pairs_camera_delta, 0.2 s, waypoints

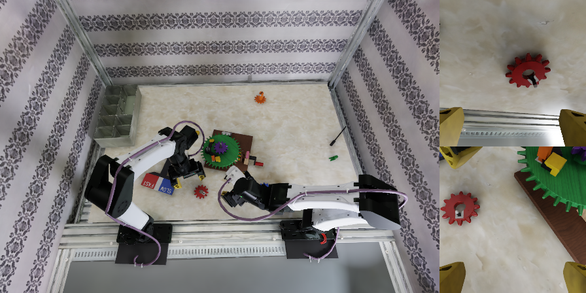R 48 147 912, -50 -12 86, 68 -67 31, 74. L -113 135 932, 22 68 70, 94 -35 5, 74. Camera 957, -1 -50 -87

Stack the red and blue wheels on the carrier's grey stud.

R: position x=+70 y=+20 z=+34 rotation rx=-8.7 ry=+11.2 rz=-16.1 grip=+1 | L: position x=-16 y=+19 z=-20 rotation rx=+3.6 ry=+7.1 rz=+14.1 grip=+1
